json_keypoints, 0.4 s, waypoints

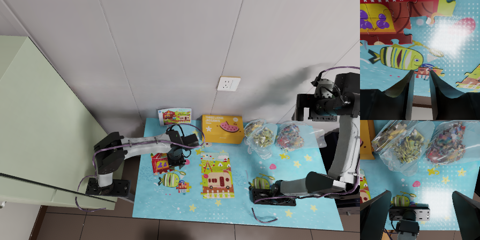R 273 -443 324, 49 0 -87, 2 -100 1, 87. L 107 71 64, -1 1 -100, 26 -97 -1, 21. Camera -126 46 1001, 47 2 -88, 6 -100 1
{"right": {"points": [214.9, -442.7, 428.4, 272.3, -389.3, 322.9, 274.4, -496.3, 324.2]}, "left": {"points": [108.0, 70.2, 184.0, 112.3, 51.0, 63.9, 101.6, 90.8, 64.2]}}

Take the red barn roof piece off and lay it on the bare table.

{"right": {"points": [214.9, -442.7, 428.4, 272.2, -389.2, 323.0, 274.4, -496.2, 324.2]}, "left": {"points": [145.2, 84.5, 175.6, 149.5, 65.2, 55.5, 138.9, 104.9, 55.7]}}
